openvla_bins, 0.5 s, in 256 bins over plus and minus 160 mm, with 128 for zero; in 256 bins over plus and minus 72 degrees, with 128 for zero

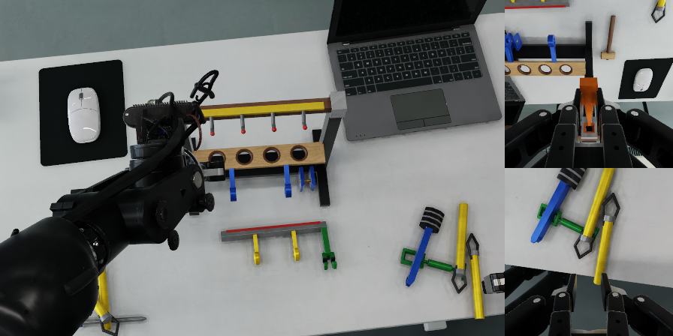R 400 193 1111, -28 28 92, 95 -3 30, 31. L -104 8 978, -3 -1 100, -100 7 -3, 18. Camera 1212, 0 -33 -94

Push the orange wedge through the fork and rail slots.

137 139 147 123 131 136 93 128 128 128 128 128 128 0
